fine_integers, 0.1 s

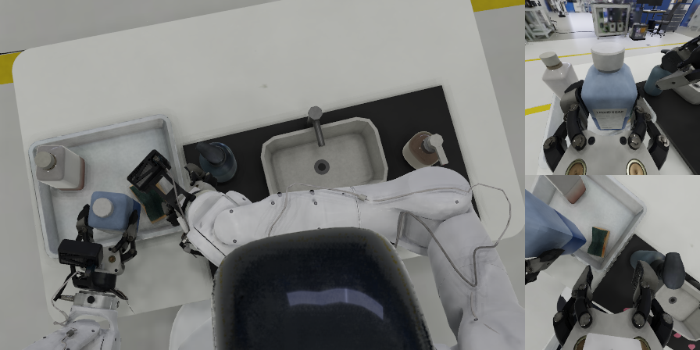R 337 144 155, 42 34 -84, 64 -77 0, 74. L 316 273 159, 96 -27 -9, -27 -96 1, 72. Camera 160 20 1348, 15 -2 -99, -16 -99 0
33667,14419,15488,-26776,-9667,-7898,7405,31578,27312,15896,21665,-2849,19767,7234

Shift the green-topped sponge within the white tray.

33502,16601,13442,-27062,-9143,-7700,7552,32023,30046,15299,21947,-2381,20021,3227
